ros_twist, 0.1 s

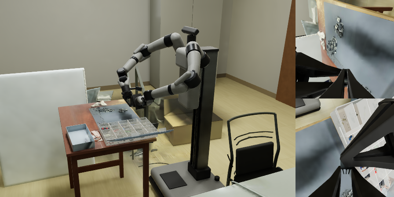R 412 -30 119, -10 56 -83, 36 79 49, 14. L 392 -16 121, 14 -80 -58, -9 57 -82, 4. Camera 911 1702 823, -32 -88 -34, -94 34 0

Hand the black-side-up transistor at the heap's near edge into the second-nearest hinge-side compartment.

right_twist: {linear: {x: -0.009, y: -0.007, z: -0.020}, angular: {x: -0.04, y: 0.05, z: -0.03}}
right_gripper: {position: 0.011}
left_twist: {linear: {x: 0.000, y: 0.000, z: 0.000}, angular: {x: 0.00, y: 0.00, z: 0.00}}
left_gripper: {position: 0.000}
